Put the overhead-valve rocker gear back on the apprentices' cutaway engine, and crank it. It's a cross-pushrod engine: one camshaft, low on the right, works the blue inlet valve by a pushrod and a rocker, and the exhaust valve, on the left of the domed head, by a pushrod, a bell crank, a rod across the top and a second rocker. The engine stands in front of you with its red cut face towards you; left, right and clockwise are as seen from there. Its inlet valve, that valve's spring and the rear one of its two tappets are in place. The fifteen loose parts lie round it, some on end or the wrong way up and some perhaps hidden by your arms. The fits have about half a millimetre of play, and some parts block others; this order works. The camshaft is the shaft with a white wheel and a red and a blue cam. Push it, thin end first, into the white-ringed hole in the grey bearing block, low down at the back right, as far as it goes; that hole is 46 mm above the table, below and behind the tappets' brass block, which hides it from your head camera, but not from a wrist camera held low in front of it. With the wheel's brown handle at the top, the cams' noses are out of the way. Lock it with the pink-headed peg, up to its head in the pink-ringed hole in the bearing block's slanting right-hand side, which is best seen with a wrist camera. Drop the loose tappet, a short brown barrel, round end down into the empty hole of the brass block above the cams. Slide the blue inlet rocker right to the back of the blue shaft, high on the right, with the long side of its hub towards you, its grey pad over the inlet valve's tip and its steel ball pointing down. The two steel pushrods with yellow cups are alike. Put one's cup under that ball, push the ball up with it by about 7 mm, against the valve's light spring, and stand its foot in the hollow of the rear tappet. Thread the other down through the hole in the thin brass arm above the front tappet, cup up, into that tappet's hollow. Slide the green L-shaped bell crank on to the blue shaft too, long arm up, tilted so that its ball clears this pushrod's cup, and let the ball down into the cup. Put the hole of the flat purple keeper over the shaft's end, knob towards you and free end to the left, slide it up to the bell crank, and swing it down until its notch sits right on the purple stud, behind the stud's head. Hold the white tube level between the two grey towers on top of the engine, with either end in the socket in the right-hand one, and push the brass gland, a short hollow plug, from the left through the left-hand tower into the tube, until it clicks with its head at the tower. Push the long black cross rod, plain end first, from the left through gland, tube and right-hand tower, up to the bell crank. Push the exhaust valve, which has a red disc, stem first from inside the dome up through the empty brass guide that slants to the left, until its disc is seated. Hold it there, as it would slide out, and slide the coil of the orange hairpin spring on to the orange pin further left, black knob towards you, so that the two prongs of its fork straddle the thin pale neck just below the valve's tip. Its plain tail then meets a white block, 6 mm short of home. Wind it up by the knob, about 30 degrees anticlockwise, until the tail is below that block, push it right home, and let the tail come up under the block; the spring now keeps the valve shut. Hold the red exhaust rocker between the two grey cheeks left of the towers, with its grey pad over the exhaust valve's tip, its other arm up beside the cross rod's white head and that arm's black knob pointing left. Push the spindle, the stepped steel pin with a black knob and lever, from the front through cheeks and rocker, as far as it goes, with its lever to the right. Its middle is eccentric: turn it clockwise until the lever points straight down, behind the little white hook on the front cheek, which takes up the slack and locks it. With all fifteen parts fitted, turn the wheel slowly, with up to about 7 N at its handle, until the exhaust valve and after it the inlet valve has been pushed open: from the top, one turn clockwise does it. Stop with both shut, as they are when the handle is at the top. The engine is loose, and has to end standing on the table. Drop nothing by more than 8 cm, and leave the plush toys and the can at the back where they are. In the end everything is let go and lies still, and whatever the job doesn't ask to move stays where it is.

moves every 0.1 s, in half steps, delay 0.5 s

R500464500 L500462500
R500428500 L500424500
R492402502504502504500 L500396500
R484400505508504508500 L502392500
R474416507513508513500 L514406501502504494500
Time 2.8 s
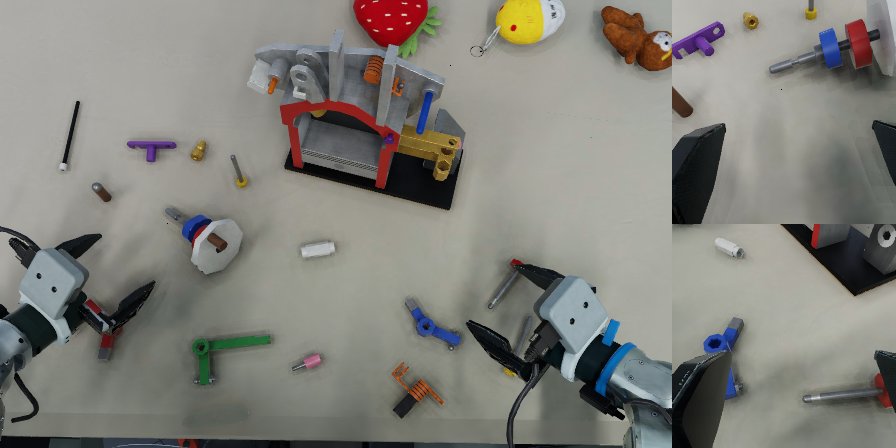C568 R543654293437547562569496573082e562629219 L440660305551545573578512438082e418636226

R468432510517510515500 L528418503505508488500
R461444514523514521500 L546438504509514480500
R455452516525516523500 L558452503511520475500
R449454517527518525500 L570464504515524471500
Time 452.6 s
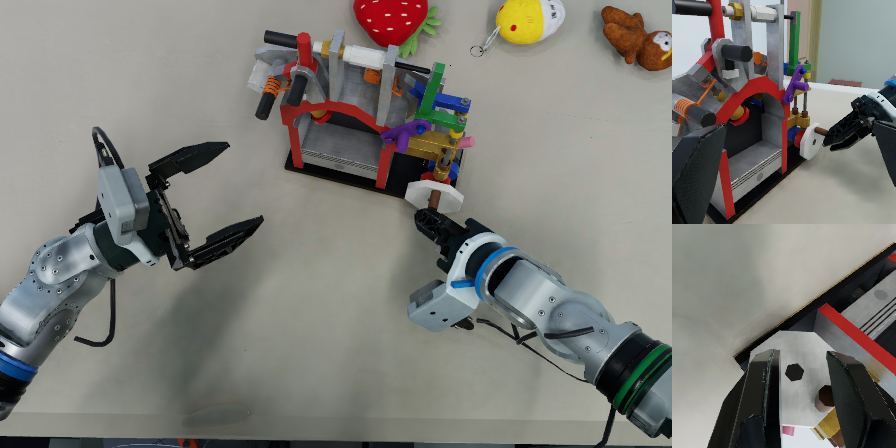C568 R526656316462565566426436520028e570608252 L479623312589489544544499410081e416630252

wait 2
R494510508
R491516514
R493516516
R499514516
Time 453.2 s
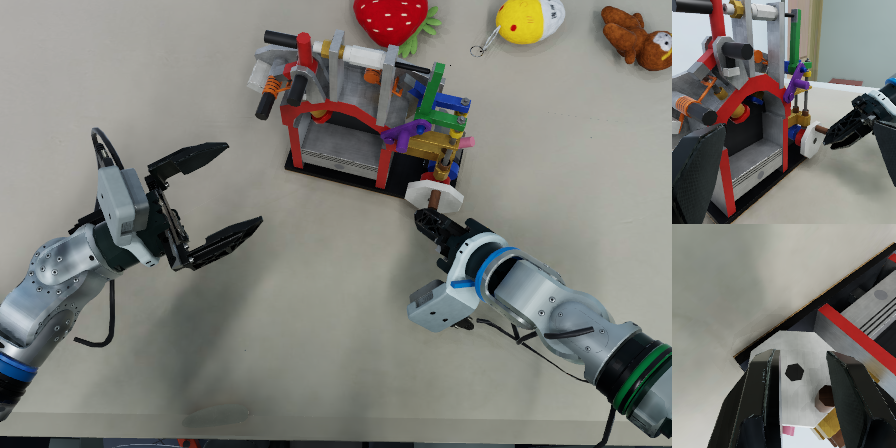C568 R526656316462565566426436520028e570608252 L479623312589489544544499410081e416630252

R499514514
R499512514
R500508510
R499506510
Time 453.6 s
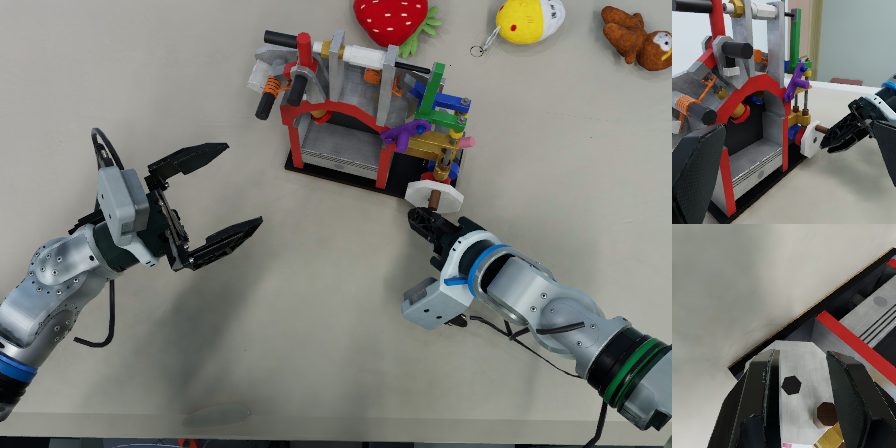C568 R524658318461565565426436520028e569610254 L479623312589489544544499410081e416630252

R499506512
R497508514
R500506510502502500471
R502502506502502500471
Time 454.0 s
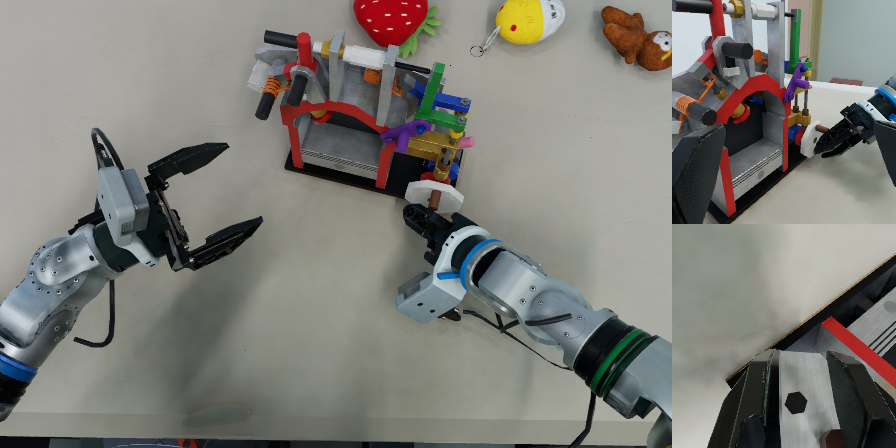C568 R523661319461565565426436520028e567612255 L479623312589489544544499410081e416630252

R502498504502502500485
hold
hold
hold
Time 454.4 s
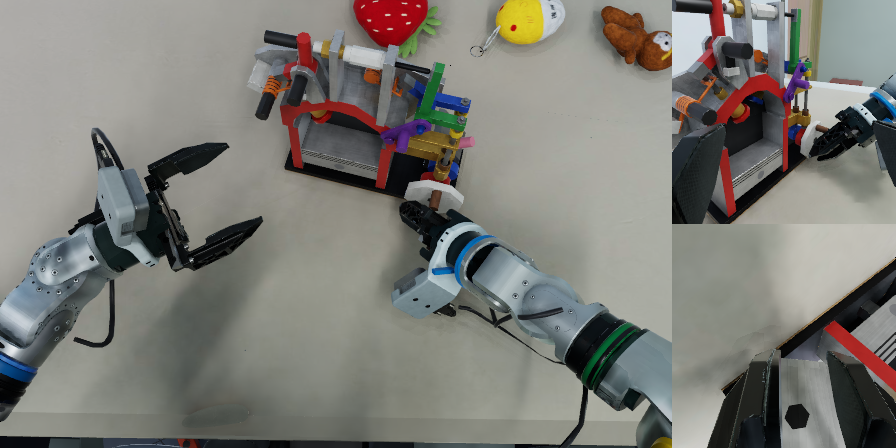C568 R522662321462566565426436520021e566613257 L479623312589489544544499410081e416630252

hold
hold
hold
hold
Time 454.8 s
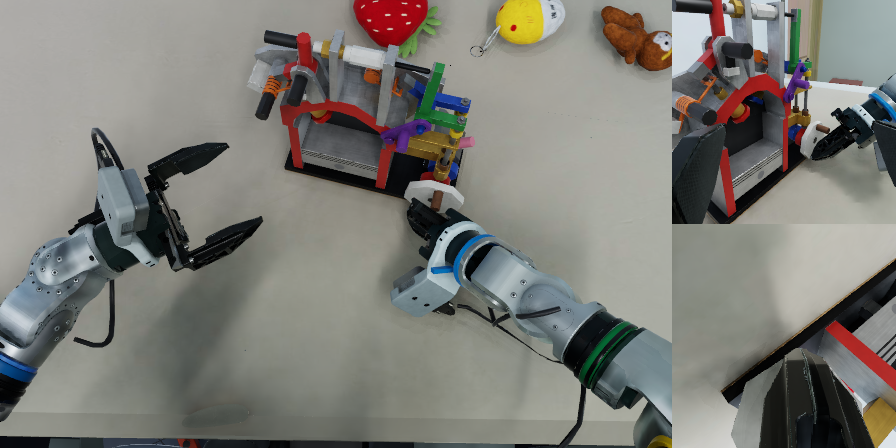C568 R523662321462565566426436520000e566614257 L479623312589489544544499410081e416630252

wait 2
R507486488500500500515
R515476475500500500515
R519462473500500500517
R517454479500500502508
R517450485500500502511
R517448487498498504508
R515448487498496504506
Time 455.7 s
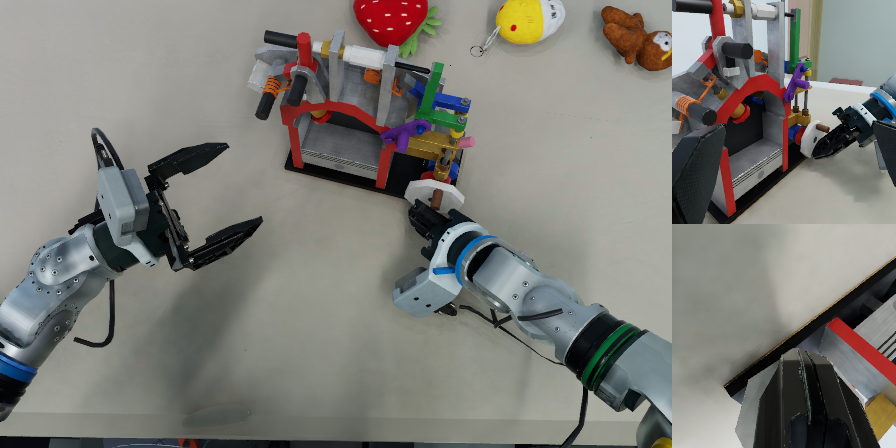C568 R524661319463566566425437521013e567612255 L479623312589489544544499410081e416630252

R517448487
R507466490
R500484494
R498496496
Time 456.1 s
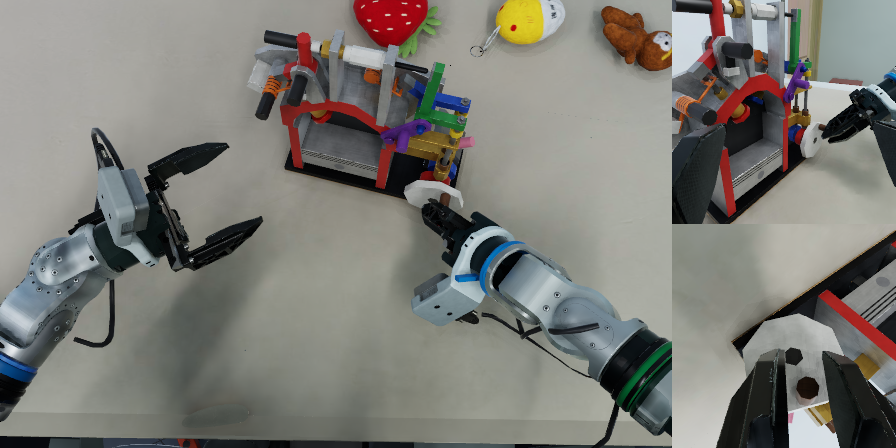C568 R528653317464565567425437520025e570606251 L479623312589489544544499410081e416630252

hold
hold
hold
hold
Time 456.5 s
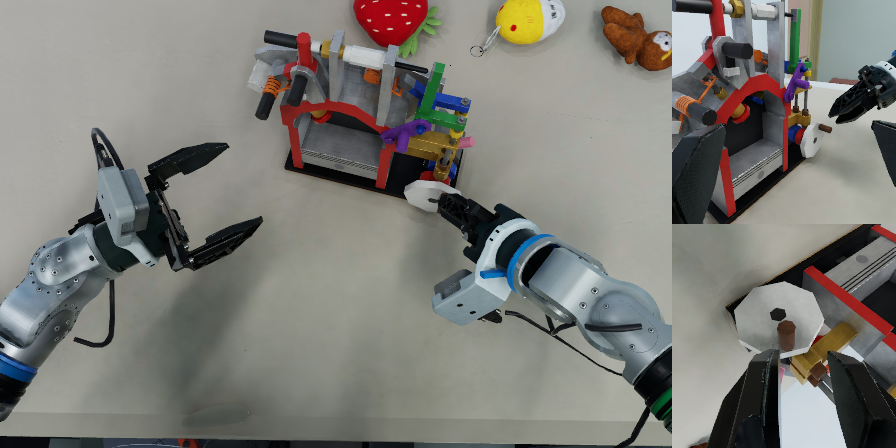C568 R531646316462565566425436520029e571601248 L479623312589489544544499410081e416630252

hold
hold
R504510506
R504518510
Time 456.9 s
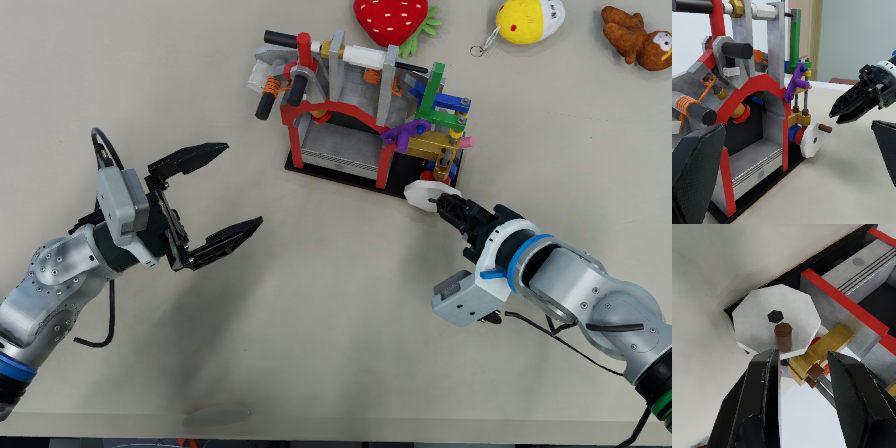C568 R531646315462565566426436520029e571601247 L479623312589489544544499410081e416630252

R504524510
R502524508
R500522508
R498518508
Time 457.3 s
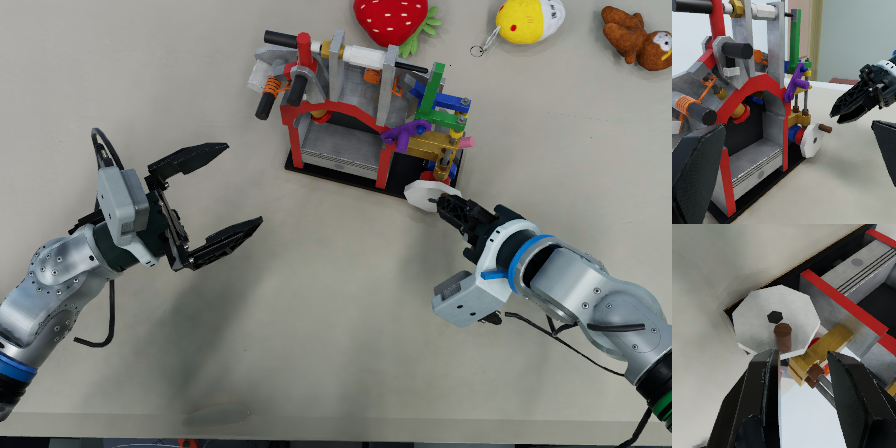C568 R530645315461565566426436520029e571601247 L479623312589489544544499410081e416630252

R496516508
R494516508
R495514510
R498510508500500498471
